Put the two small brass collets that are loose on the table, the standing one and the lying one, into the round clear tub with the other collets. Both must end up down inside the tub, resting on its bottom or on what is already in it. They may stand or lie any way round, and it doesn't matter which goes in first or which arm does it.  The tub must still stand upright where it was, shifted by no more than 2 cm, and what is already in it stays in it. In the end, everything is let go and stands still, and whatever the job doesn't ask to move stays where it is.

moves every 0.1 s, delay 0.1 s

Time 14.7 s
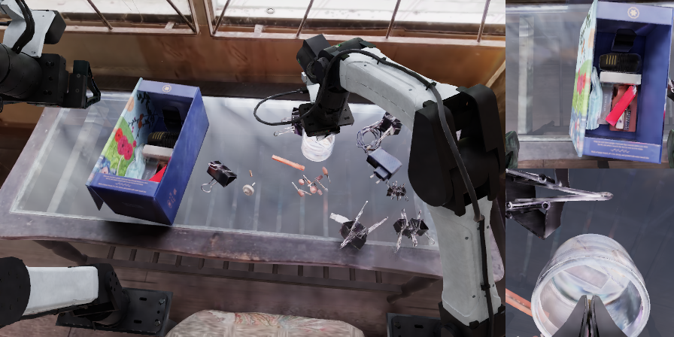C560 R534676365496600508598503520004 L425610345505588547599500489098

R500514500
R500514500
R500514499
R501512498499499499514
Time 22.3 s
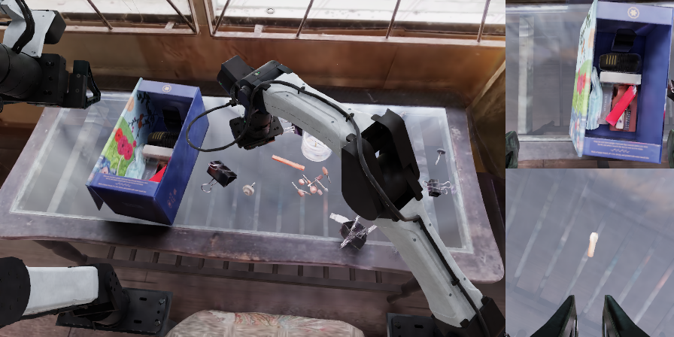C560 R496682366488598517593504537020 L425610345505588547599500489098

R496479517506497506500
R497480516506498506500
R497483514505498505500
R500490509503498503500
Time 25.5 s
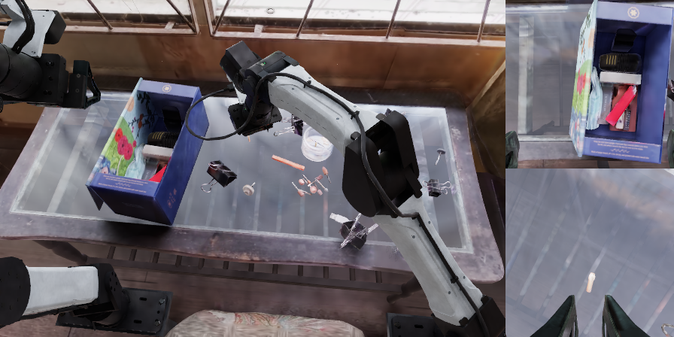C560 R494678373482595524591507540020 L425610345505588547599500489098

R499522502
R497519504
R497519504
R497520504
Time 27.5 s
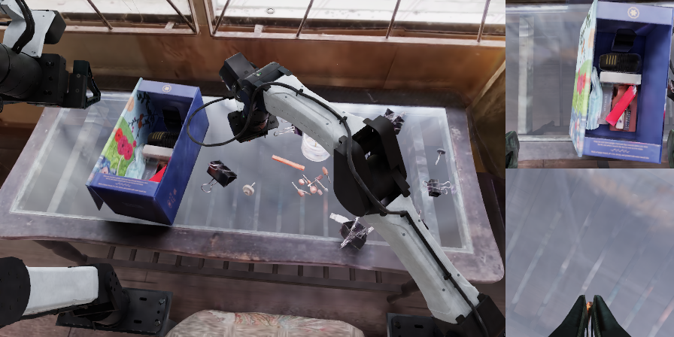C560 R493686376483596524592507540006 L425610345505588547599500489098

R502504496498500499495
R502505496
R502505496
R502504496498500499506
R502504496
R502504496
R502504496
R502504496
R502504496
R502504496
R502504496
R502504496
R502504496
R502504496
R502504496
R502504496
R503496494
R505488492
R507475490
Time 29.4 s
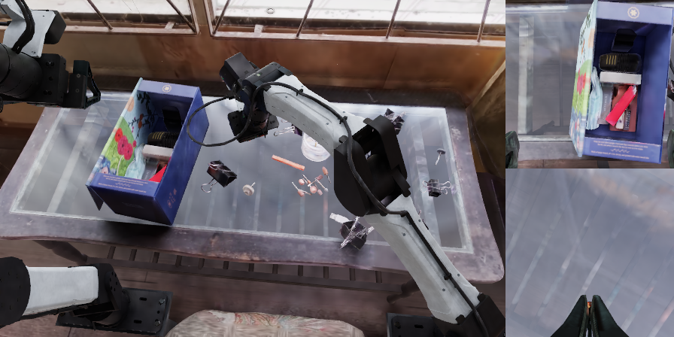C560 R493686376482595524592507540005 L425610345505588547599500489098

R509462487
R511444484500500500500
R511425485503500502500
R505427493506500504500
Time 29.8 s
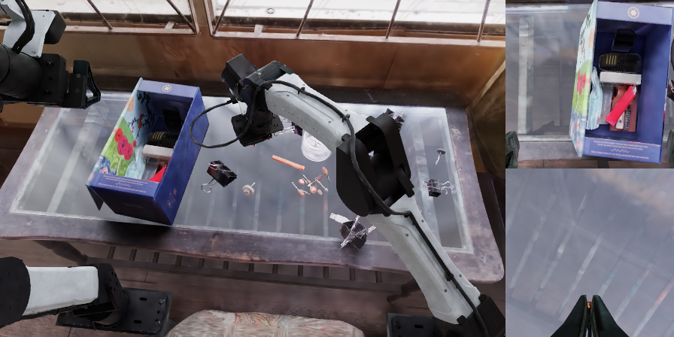C560 R497685370487598517592505539005 L425610345505588547599500489098

R508418496507500505500
R517420494505500502500
R529430493502500500500
R538436495501500499500
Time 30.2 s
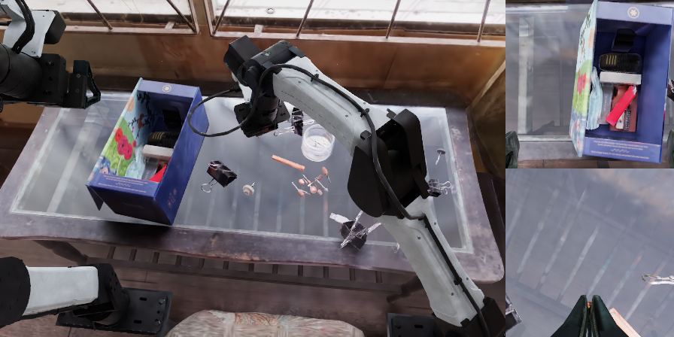C560 R500670367487598517592505540005 L425610345505588547599500489098

R544445497501501499500
R547459498499500497500
R546471496498499496500
R542479496497498496500
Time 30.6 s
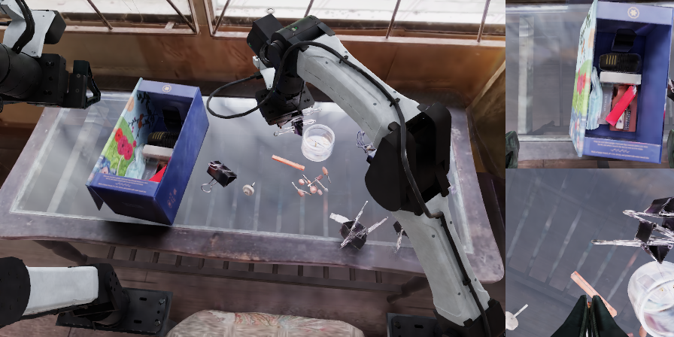C560 R513662366491599513593503537005 L425610345505588547599500489098

R539485496498498497500
R533485499500498498500
R527483500503498500500
R515477505506498502500
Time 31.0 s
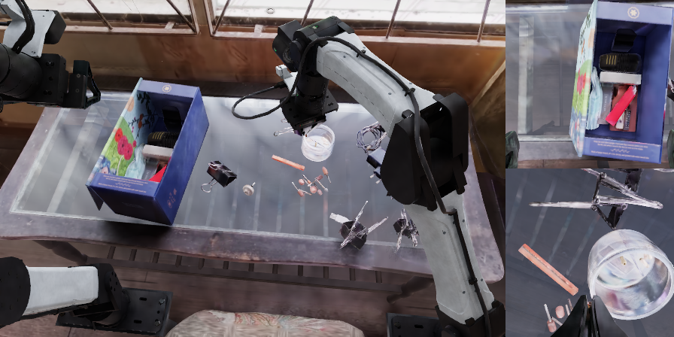C560 R526668363499600502593500537005 L425610345505588547599500489098

R510476507508498503500
R507476510509498504500
R508478509509498503500
R508478510509499503500
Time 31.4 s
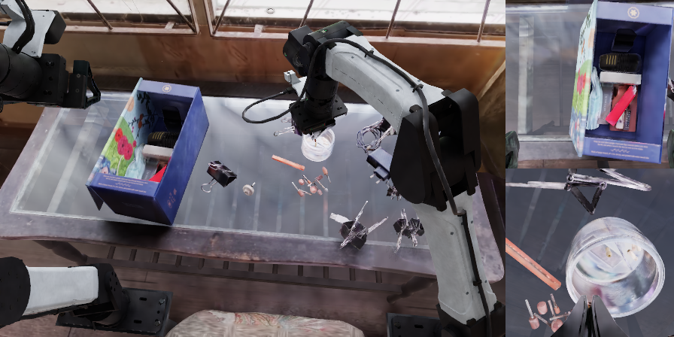C560 R531670362500600500592500538005 L425610345505588547599500489098

R506477511509499503500
R505476511509499504500
R505476511509499504500
R505476510509500504500
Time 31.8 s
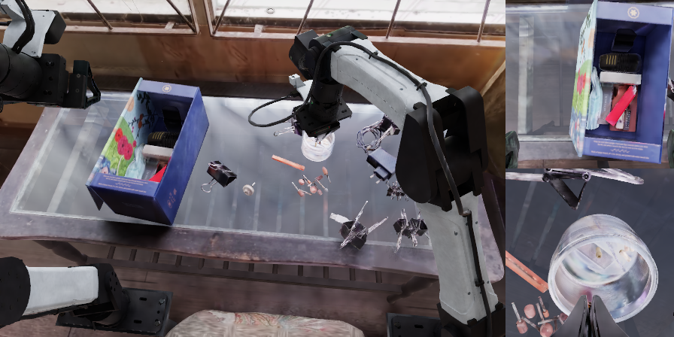C560 R533673362500600499592500539005 L425610345505588547599500489098

R503474511509500504500
R500473511509500504500
R498471511509499504500
R498471509509499503500
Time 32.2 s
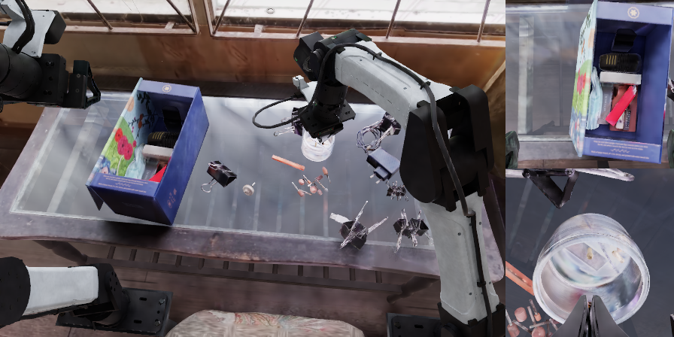C560 R535674362500600500592500538005 L425610345505588547599500489098

R499471509509499503500
R499471508508500503500
R499473508508500503500
R500482506505500502500
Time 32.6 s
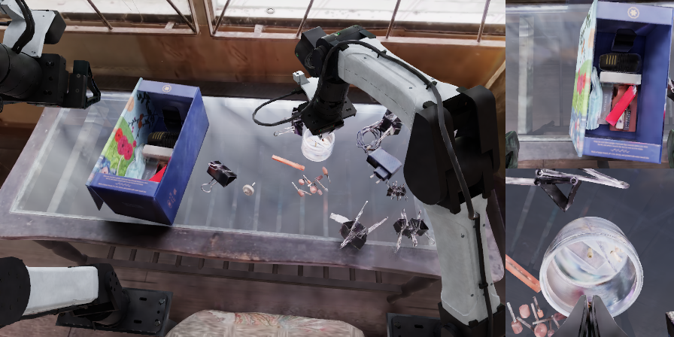C560 R534668364498600505592500539005 L425610345505588547599500489098

R500492505
R500499503
R500502502
R500503500
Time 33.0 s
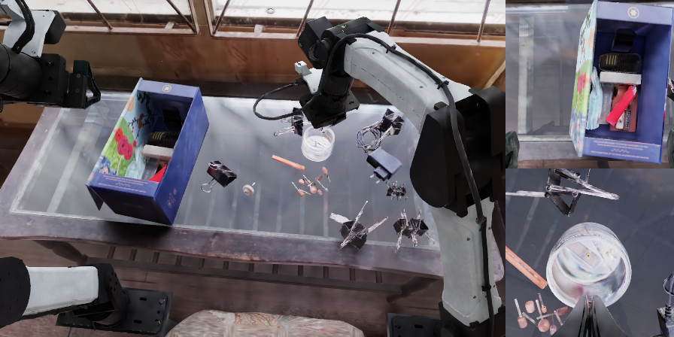C560 R534666365496600508592500539005 L425610345505588547599500489098

R500503500
R500504500
R500504500
R500504499
R500505499
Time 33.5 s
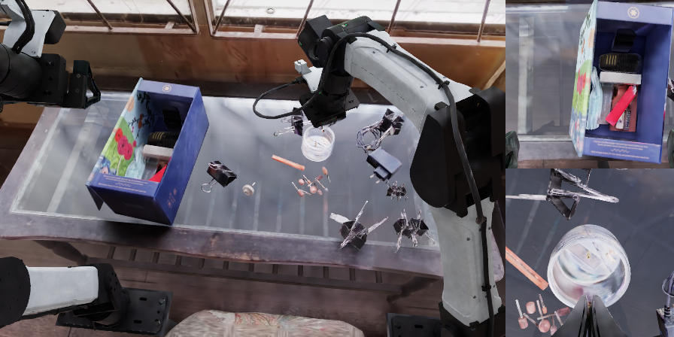C560 R534665365496600509592500539005 L425610345505588547599500489098

R500505499
R500505498
R501505498
R501503498
R501502498
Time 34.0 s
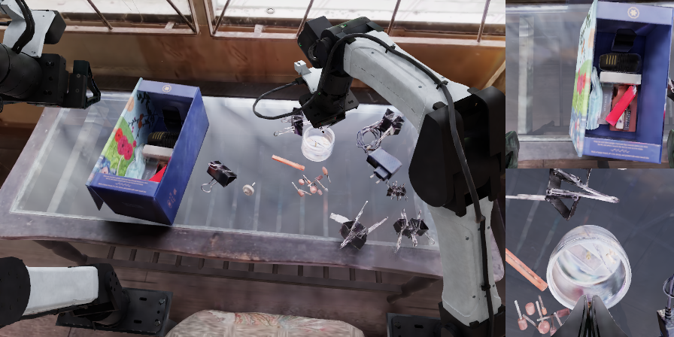C560 R534666365496600508592500539005 L425610345505588547599500489098

R501502499
R500509499
R500516499
R499524500
R498527502
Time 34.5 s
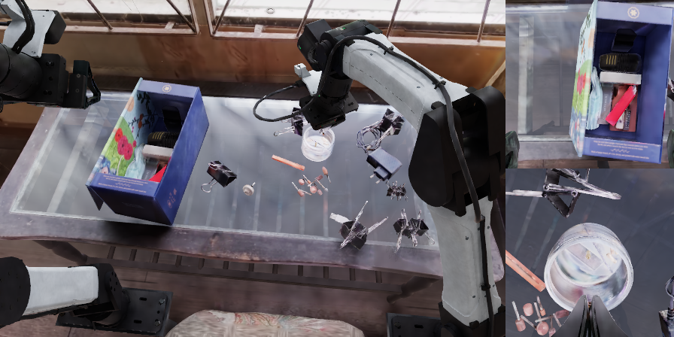C560 R535668364497600506592500539005 L425610345505588547599500489098

R497524504
R497519505
R497515506503500501500
R497512506
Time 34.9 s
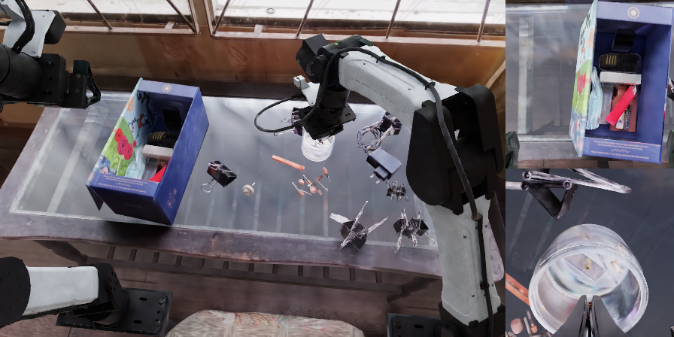C560 R535675364498600505592500539005 L425610345505588547599500489098

R497512505
R497510503
R498510503
R498511502
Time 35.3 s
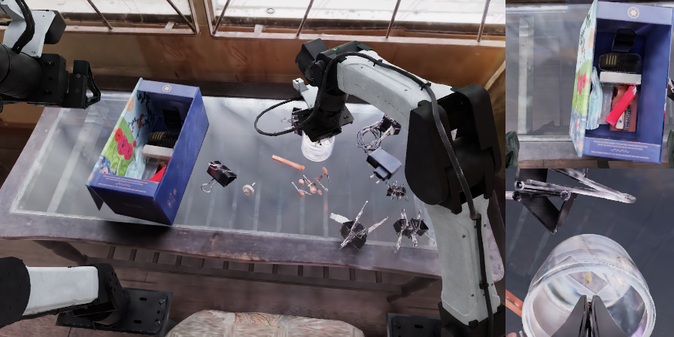C560 R534678365497600506592500539005 L425610345505588547599500489098

R498510502
R498508501501500500514
R498505501501500500507
R499503501
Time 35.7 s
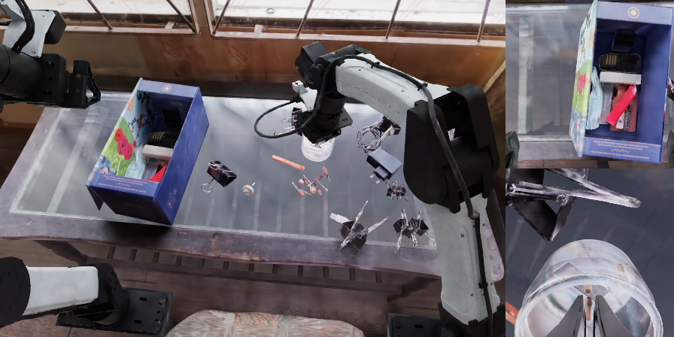C560 R534680365497600507592500539012 L425610345505588547599500489098

R500503501
R500503500
R499502500
hold
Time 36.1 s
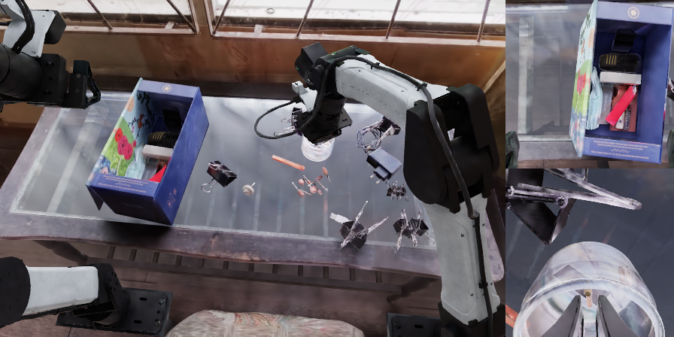C560 R534681365497600507592500539012 L425610345505588547599500489098

hold
hold
hold
hold
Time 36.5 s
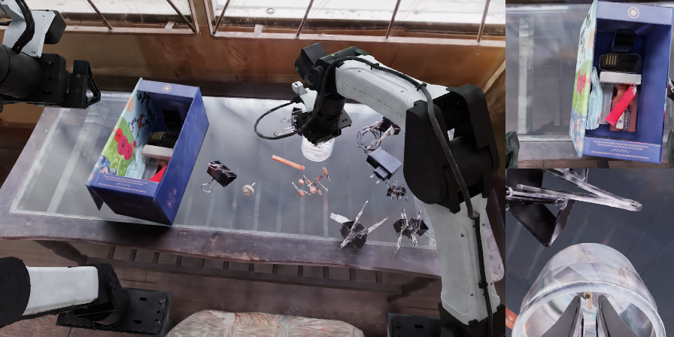C560 R534681366497600507592500539012 L425610345505588547599500489098

R501491499
R501481499
R502465497
R501450498
R501441497
R503437494
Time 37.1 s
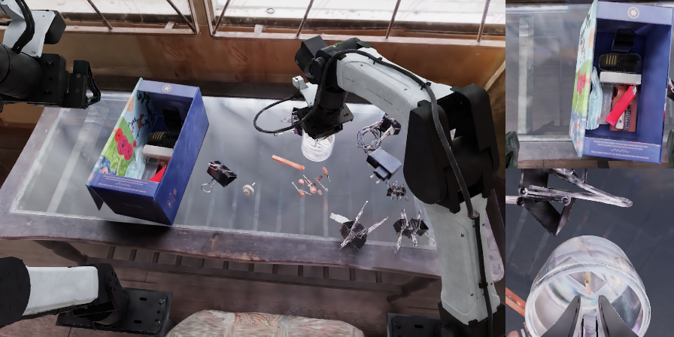C560 R534675366497600507592500539012 L425610345505588547599500489098

R504444491
R505451489
R505464490500500500533
R504473491500500500533
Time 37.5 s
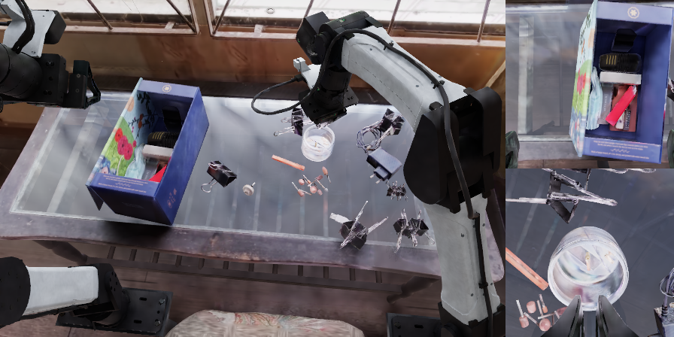C560 R534664366497600507592500539019 L425610345505588547599500489098

R503478494501500501518
R501479497
R500478499503500502500
R499478499504500502500
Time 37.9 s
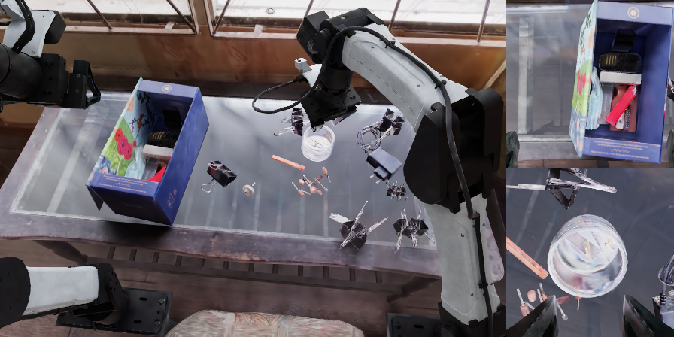C560 R535663364499600504592500539044 L425610345505588547599500489098

R500481500503500502500
R500486499503500502500
R500494500
hold
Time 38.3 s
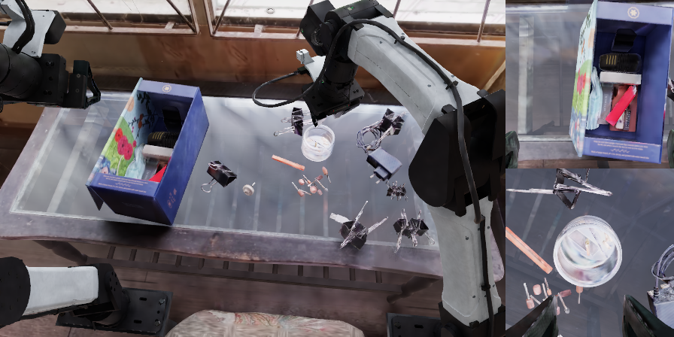C560 R535656364497600509592500539044 L425610345505588547599500489098

R500505499
R499506499
R499506499
R500505500
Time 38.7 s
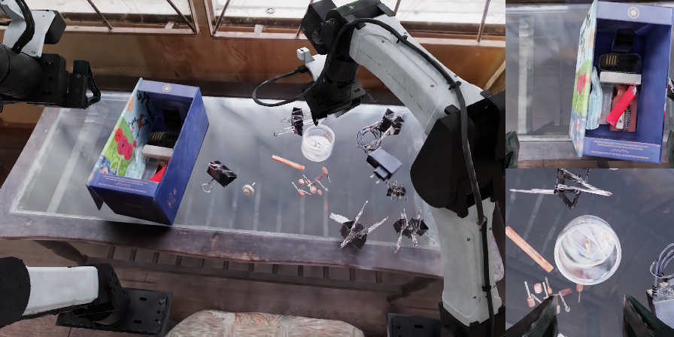C560 R535656364497600508592500539044 L425610345505588547599500489098

R500504501
R499503501
R499502501
hold
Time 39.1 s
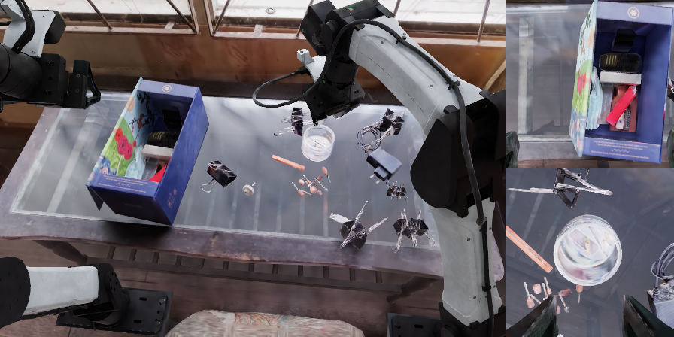C560 R535657364497600508592500539044 L425610345505588547599500489098

hold
hold
hold
hold
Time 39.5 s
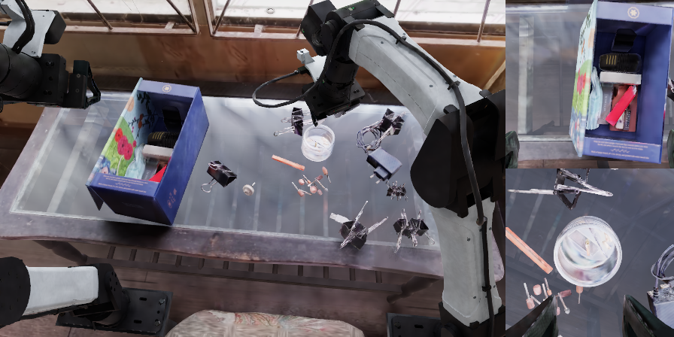C560 R535657364497600508592500539044 L425610345505588547599500489098

hold
hold
hold
hold
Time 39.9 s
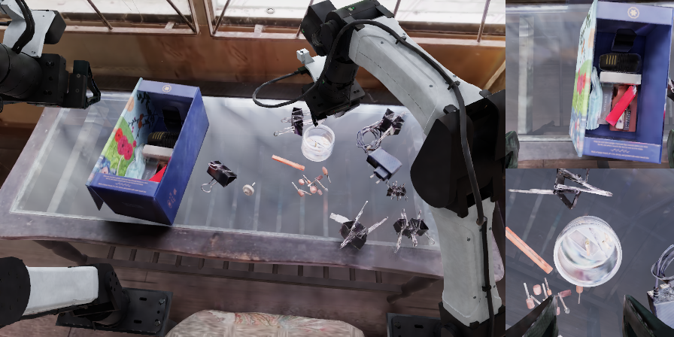C560 R535657364497600508592500539044 L425610345505588547599500489098

hold
hold
hold
hold
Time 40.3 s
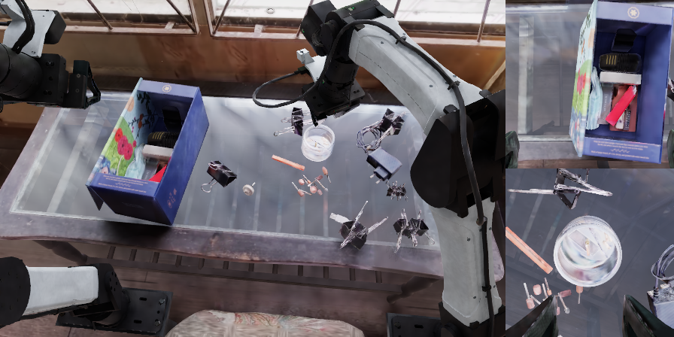C560 R535657364497600508592500539044 L425610345505588547599500489098

done
